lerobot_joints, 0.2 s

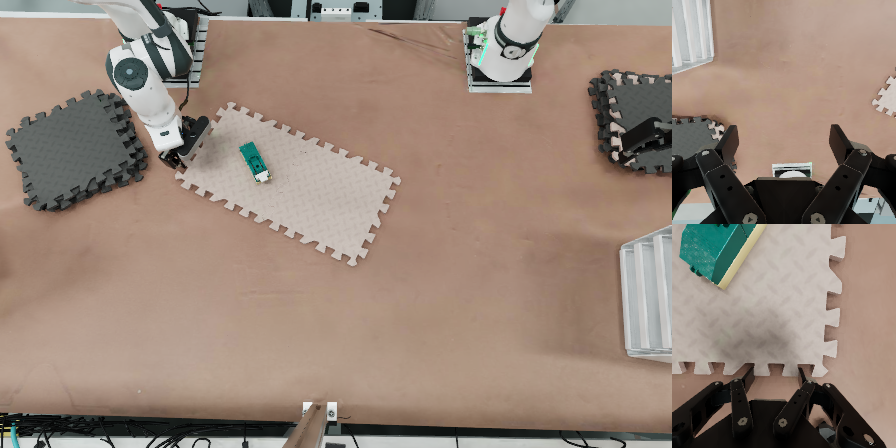R joints 19 9 1 -164 -7 174 -39, 318 -398 12, 0 -1 -100, 91 -42 0, 73. L joints -12 -1 15 -97 0 95 6, 549 547 442, -3 -1 -100, -4 -100 1, 88. Camera 872 45 1041, -32 -2 -95, -2 100 -1
{"right_j1.pos": 19.4, "right_j2.pos": 8.9, "right_j3.pos": 0.6, "right_j4.pos": -164.3, "right_j5.pos": -7.1, "right_j6.pos": 173.9, "right_j7.pos": -38.5, "right_grip.pos": 83, "left_j1.pos": -11.6, "left_j2.pos": -0.8, "left_j3.pos": 14.7, "left_j4.pos": -97.3, "left_j5.pos": -0.5, "left_j6.pos": 95.2, "left_j7.pos": 5.6, "left_grip.pos": 100}

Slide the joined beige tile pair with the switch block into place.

{"right_j1.pos": 14.6, "right_j2.pos": 11.1, "right_j3.pos": 3.2, "right_j4.pos": -160.6, "right_j5.pos": -5.0, "right_j6.pos": 172.4, "right_j7.pos": -45.3, "right_grip.pos": 37, "left_j1.pos": -11.6, "left_j2.pos": -0.8, "left_j3.pos": 14.7, "left_j4.pos": -97.3, "left_j5.pos": -0.5, "left_j6.pos": 95.2, "left_j7.pos": 5.6, "left_grip.pos": 100}
